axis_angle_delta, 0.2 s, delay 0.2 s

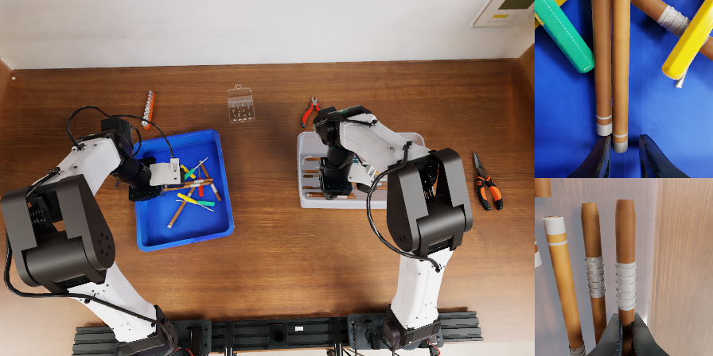R 315 -143 27, -31 1 -95, -95 5 31, 7. L 347 295 16, 0 -19 -98, -99 -12 2, 19. Camera 67 30 794, 37 -2 -93, -3 -100 1

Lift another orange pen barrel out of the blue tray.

right position: 0.0 0.0 0.0; gripper: 0.0
left position: 0.1 -0.8 0.0; rotation: -0.95 -0.14 -0.26 1.9; gripper: 1.5
